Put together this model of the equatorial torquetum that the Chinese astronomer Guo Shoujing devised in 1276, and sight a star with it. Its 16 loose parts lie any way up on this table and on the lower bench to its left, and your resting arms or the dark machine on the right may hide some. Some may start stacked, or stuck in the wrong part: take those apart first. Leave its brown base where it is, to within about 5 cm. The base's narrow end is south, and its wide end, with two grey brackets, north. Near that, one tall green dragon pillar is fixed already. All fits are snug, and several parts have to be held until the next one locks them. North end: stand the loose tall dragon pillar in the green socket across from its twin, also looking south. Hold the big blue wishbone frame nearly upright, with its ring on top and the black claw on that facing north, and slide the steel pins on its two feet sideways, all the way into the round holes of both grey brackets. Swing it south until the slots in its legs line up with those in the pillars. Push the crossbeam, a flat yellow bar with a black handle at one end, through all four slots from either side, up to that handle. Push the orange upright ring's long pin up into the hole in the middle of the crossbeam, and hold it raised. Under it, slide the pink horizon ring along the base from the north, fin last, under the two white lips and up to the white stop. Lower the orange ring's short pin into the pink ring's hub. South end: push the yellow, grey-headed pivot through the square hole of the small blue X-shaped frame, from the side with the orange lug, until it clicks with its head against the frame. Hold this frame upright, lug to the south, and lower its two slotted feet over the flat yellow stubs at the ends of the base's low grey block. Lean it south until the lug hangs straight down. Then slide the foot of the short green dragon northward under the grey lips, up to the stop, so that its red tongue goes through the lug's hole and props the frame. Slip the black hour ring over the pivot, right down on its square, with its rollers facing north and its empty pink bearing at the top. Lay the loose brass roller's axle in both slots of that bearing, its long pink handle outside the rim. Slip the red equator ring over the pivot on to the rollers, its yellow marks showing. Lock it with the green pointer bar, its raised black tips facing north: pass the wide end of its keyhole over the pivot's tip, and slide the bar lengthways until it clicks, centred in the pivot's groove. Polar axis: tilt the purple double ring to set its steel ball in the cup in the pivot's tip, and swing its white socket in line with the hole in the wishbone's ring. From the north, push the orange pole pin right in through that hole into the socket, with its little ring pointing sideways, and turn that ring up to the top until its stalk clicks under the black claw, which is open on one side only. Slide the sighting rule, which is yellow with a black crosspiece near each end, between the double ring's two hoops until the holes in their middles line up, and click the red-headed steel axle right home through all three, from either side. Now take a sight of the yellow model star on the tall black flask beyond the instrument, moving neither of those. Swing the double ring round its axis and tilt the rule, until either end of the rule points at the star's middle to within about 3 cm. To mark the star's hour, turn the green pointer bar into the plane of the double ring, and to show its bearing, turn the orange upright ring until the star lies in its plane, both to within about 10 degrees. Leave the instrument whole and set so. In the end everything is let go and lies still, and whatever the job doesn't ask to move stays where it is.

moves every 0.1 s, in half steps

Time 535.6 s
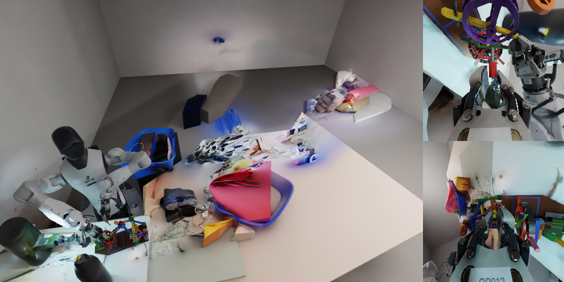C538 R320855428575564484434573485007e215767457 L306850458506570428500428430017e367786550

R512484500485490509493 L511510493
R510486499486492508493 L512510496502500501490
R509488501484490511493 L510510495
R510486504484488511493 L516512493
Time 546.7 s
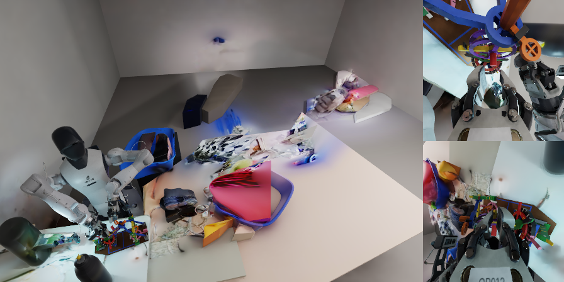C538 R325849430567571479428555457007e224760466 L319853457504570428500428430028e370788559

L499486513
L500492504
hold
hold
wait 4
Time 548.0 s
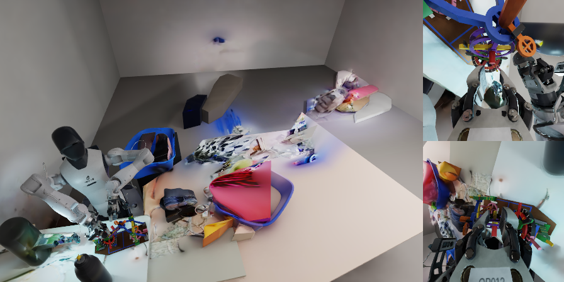C538 R325848429567571479429555457022e223760467 L318851458504569428500428431028e370787561

hold
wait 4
R488488504
R476474509
R469462509
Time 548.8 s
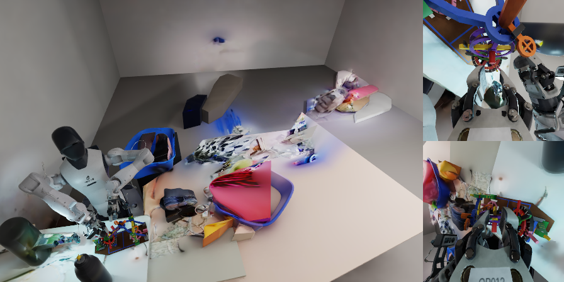C538 R322846431567571479429555457022e220758468 L318851458504569428500428431028e370787561

R466460510
R471468508
R477474507
R486488503
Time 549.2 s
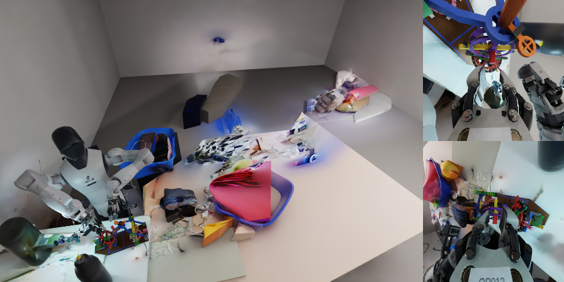C538 R317840432567571479429555456022e215754470 L318851458504569428500428431028e370787561

R494494499
hold
hold
hold
R480478506500500500527 L500474512500500500521
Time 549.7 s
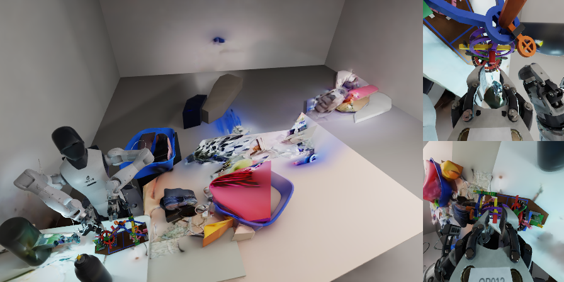C538 R316839433567571479429555457027e213753471 L318851459504570428500428430032e370786562

R459458513500500500527 L499446525500500500521
R443436517498500499518 L498416534498500499514
R434428520 L498404538
R447438517 L497418528
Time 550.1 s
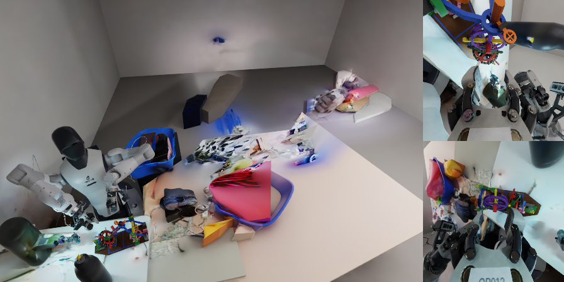C538 R305828436567571479429555457049e201748477 L318836466504570429500429430049e370782569

R462454512 L497438520
R480478506 L498470511
R493492500 L502488501
hold
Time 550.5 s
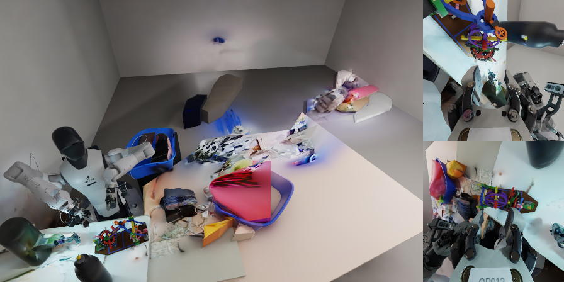C538 R302823437567571479429555456049e196747480 L318830468504570428500428430049e370780573

hold
hold
hold
hold
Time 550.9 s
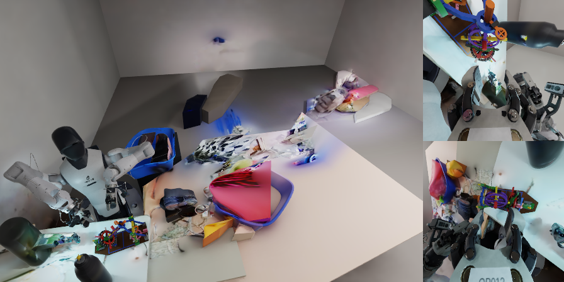C538 R302824437567571479429555456049e196747480 L318830468504569428500428431049e370780573

hold
hold
hold
hold
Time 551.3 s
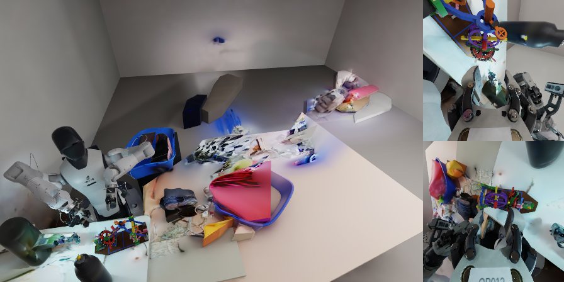C538 R302824437567571479429555456049e196747480 L318830468504569428500428430049e370780573

hold
hold
hold
hold
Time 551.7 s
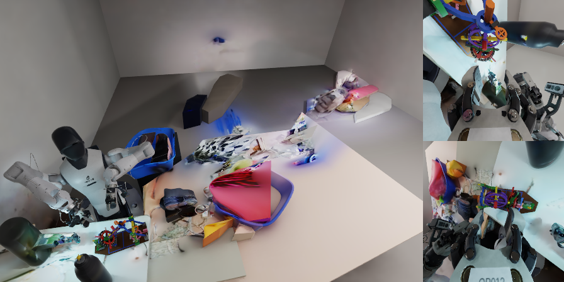C538 R302824437567571479429555456049e196747480 L318830468504569428500428430049e370780573

done
